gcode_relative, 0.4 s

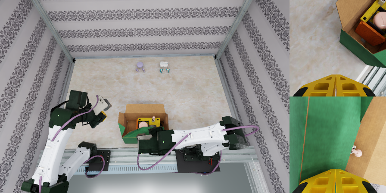R 97 -45 145, 63 11 -77, 75 21 63, 0. L 157 209 230, 34 -44 -83, -79 -62 1, 0. Camera -151 2 956, 49 0 -87, -2 -100 -1

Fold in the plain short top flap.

T1 G91 G1 X0.0 Y-36.8 Z64.8 A-2.0 B4.7 C1.4 S0.0
